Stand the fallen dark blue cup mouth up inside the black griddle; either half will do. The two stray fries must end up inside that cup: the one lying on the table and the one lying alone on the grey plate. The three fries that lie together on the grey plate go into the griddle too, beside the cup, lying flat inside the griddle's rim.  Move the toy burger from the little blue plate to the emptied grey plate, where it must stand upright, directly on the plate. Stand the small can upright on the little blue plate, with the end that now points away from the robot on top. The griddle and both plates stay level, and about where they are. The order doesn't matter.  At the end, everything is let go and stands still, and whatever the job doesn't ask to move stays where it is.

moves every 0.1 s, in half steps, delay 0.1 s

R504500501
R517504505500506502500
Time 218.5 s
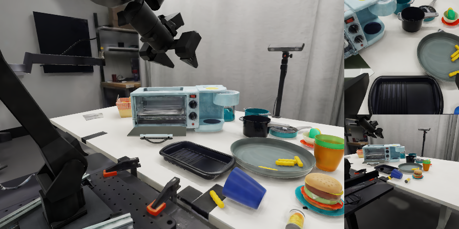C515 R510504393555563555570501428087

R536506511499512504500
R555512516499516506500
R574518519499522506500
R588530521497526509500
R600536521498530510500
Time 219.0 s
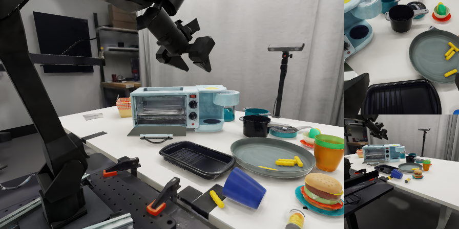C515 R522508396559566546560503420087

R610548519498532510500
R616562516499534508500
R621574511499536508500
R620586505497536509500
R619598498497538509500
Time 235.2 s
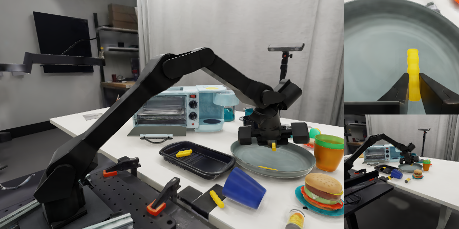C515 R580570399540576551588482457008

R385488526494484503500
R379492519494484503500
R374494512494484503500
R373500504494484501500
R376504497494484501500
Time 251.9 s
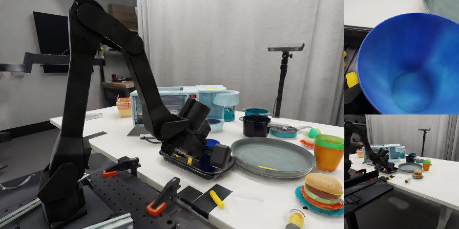C515 R527575392548561563579500439064

R500500500500500500523
R498502498500500500515
hold
hold
hold
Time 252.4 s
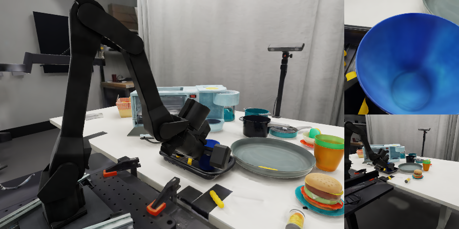C515 R527575391549560563579500439087

hold
R495492493
R490484485
R487484484
R487484484
R487482482
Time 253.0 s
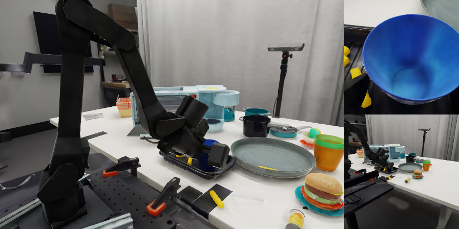C515 R525573389549560563579500439087

R487482484
R487484484494498501500
R485482482490496500500
R487484484488494500500
R489484481484492500500
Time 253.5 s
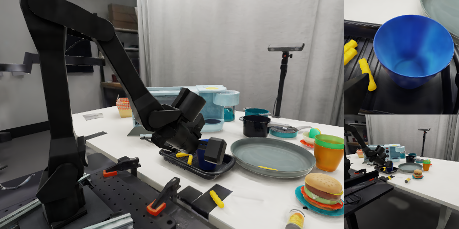C515 R522568385547563561580498440087

R491480481480490499500
R493480483482490499500
R495482483482490499500
R497478482480490499500
R499480482480492499500
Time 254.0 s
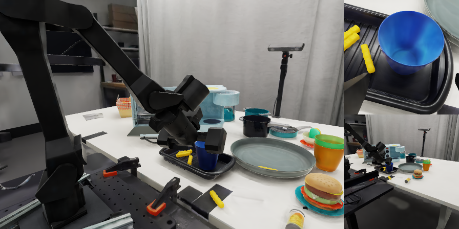C515 R520563380542572555585489448087

R500482486484492499460
R500484486486494498460
R501490494492496499460
R502496498498498498479
hold
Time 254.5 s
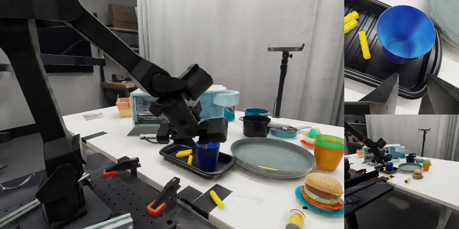C515 R520560377540578548587482455029

hold
hold
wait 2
R501502496498500500500
R505506491492496501500
R512512484484490500500
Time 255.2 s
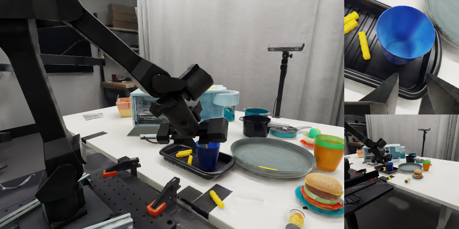C515 R520560377540578547588482455028

R516518473476484502500
R517522465472478504500
R518526459469472509500
R517528455469468511500
R517526451470466513500
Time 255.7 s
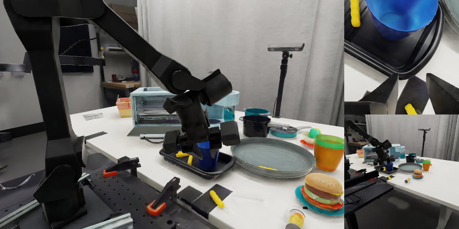C515 R524565369529589535595479476028

R512526449472464515500
R510524448474462516500
R506522450478462518500
R503518453484464517500
R499516458488468516500
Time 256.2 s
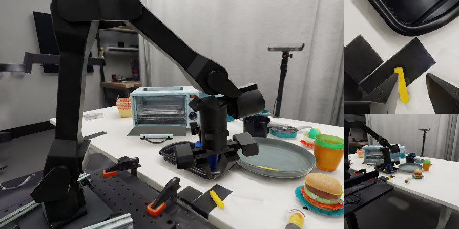C515 R527571356507598521599491512028

R499512466492472513500
R500508476494478511500
R500504486497488507500
R499500494
hold
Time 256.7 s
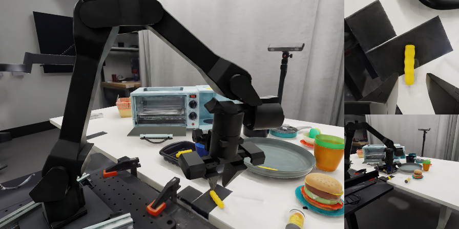C515 R526573350494599516596501529028

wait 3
R500512502
R501524504
R499526504
R499526504
R498528502
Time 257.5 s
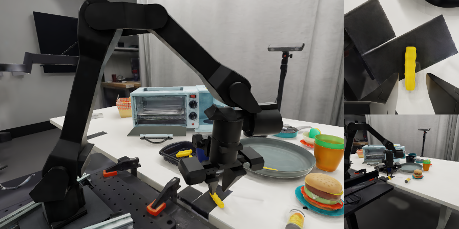C515 R526577350494599516596501530028

R498526502
R498518502
R498514502
R498510500
R500506500
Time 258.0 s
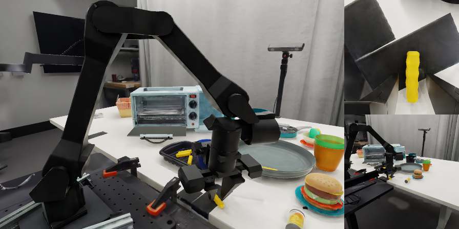C515 R526582351494599516596501530028

R500504500500500502479
R500502500500500502479
R500500500500500500491
hold
hold
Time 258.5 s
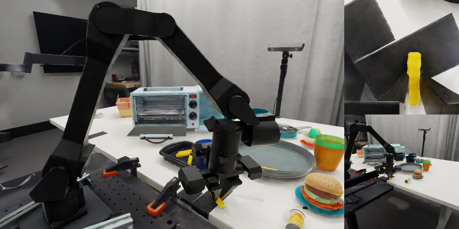C515 R526582351493599516596502530008

hold
R500488500
R498476500
R502474500
R500474500498498500500
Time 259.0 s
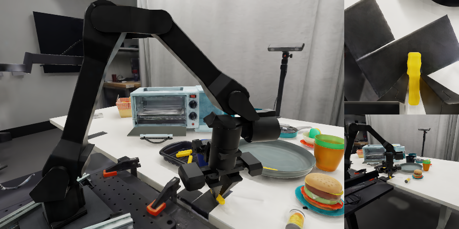C515 R526580351493599516596502530008

R500474500496496501500
R500476500
R500474500498496498500
R500472500
R500474500498498498500
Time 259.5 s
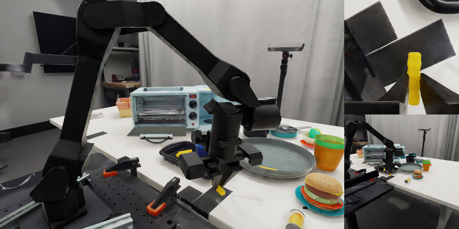C515 R526573351493599514595502532008

R498476500496496501500
R500472500
R500474500
R500474500498498498500
R500472500498496498500
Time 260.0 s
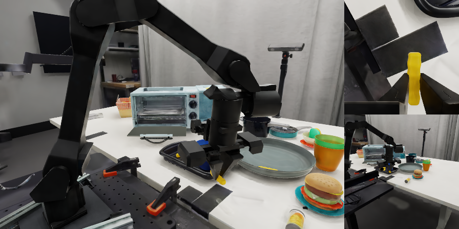C515 R526567351493599512594503533008

R500474500
R500488500
hold
hold
hold
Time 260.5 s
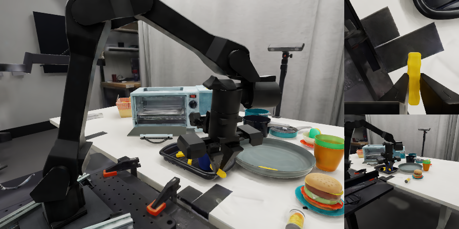C515 R526563351493599511594503535008

R504496515498496500500
R515488556494492499500
R524478612489486496500
R517472649487484494500
R499472662489482494500
R486476644491486493500
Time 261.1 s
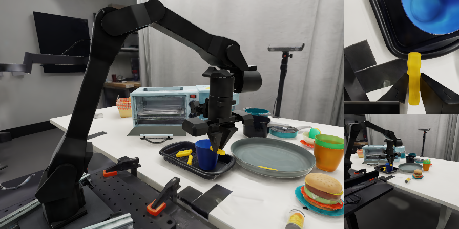C515 R530559374496600503590502544008

R483486598493490495500
R494494539
R499500506
hold
hold
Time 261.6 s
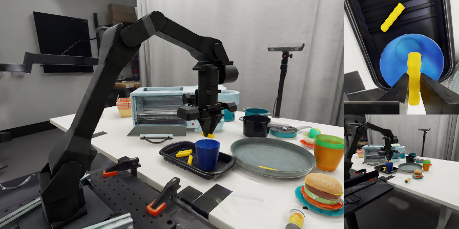C515 R527556391498600499587502549008

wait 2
R500512502
R500524502
R500528502
R500528502
R500528502
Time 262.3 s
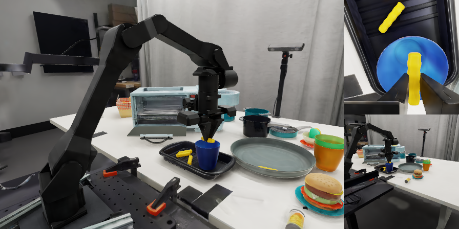C515 R527561391498600499587502549008

R498530502
R500530500
R500528500
R500528500
R500522500
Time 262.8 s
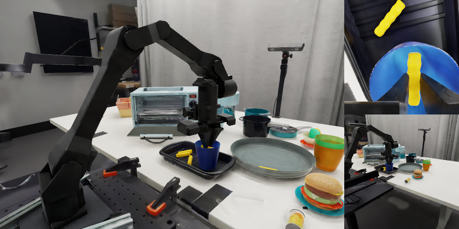C515 R527568391498600499587502550008

R500516502
R500512500
R500510500
R500506500
hold
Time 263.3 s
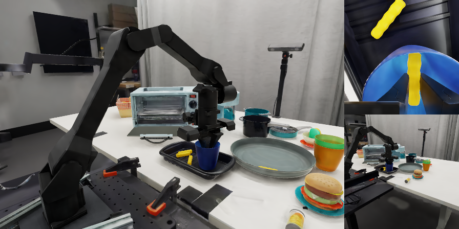C515 R527572391498600499587502550008

R500502500500500500515
R500502500500500500515
R500500500500500500510
hold
hold
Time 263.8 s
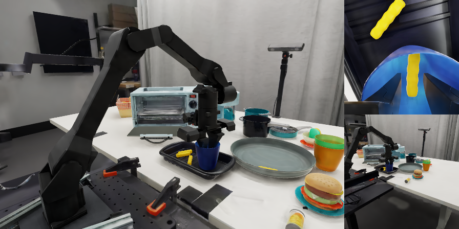C515 R527572391498600499587502550022

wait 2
R500488500
R500476500
R500468502
R500478502
R500480500
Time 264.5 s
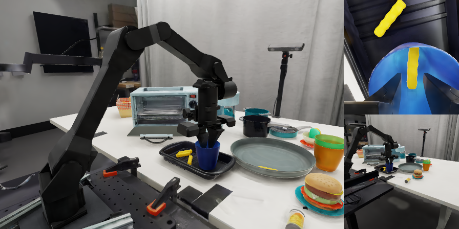C515 R527568391498600499587502550022

R500476500
R500470500
R500478502
R502480500502508498500
R502474500501518496500
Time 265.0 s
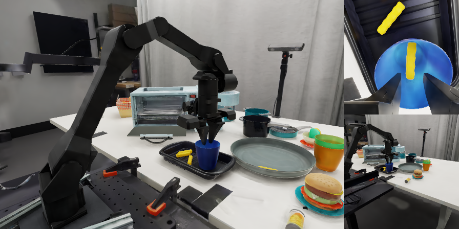C515 R527563391498600499587502549022

R504468499499522496500
R506470499499524496500
R510472498499526496500
R512472498499526496500
R512476496499520496507
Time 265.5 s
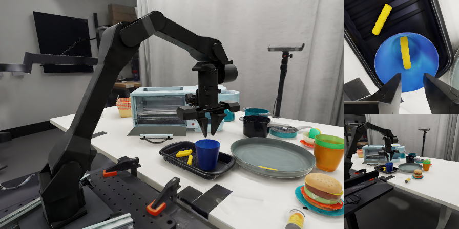C515 R528555391502600499595499531022

R510482498499516496507
R508490499500510498500
R502496500
hold
hold
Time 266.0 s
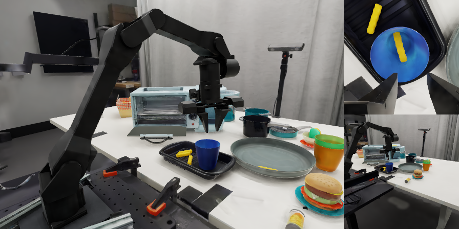C515 R530552390504600498598497521030

hold
R502500500
R504502499500506500500
R508506499502514498500
R514506500501520496500
R518508499501526496500
R522508499501532494500
R526510498501538492500
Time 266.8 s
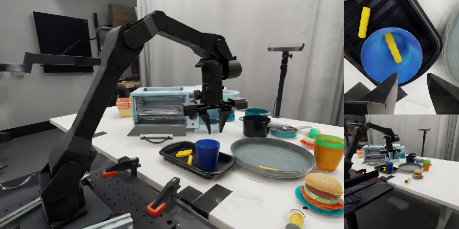C515 R533554390506600498600495506030

R528512498501542492500
R532514495503546491500
R534516495505550491500
R536516494504552489500
R538516494504554489500
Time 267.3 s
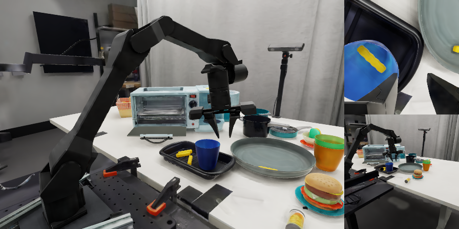C515 R540557389512599496594487468030

R539516492506558487500
R539516492508560487500
R539518490508562487500
R539518492510562486500
R541518490510560484500
